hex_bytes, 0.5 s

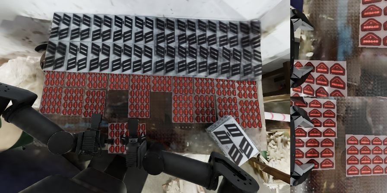R -64 750 -95, -7 98 20, 100 7 2, 95. L -237 752 -128, -5 98 -17, 100 5 -1, 96. Camera 751, 0 99 17, 100 0 0

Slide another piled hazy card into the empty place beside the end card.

7E99A07E97FF8008011E68377698068008018061F5
